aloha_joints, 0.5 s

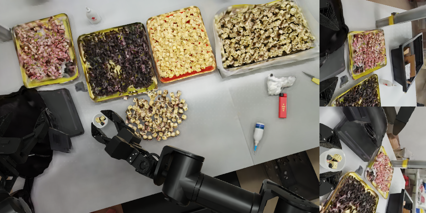R joints -8 -8 56 -83 -15 11 -17, 408 154 50, 73 53 -43, 59 -81 0, 42. L joints 7 7 19 -116 -13 47 -42, 482 326 129, 78 -23 -59, -27 -96 1, 92. Camera 306 -77 861, 10 4 -99, -28 -96 -7
[0.129, 0.114, 0.324, -2.026, -0.227, 0.822, -0.731, 1.00, -0.131, -0.136, 0.973, -1.441, -0.255, 0.186, -0.302, 0.45]

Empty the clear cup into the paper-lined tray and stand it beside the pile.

[0.129, 0.114, 0.324, -2.026, -0.227, 0.822, -0.731, 1.00, -0.137, -0.172, 0.980, -1.534, -0.280, 0.244, -0.318, 0.37]
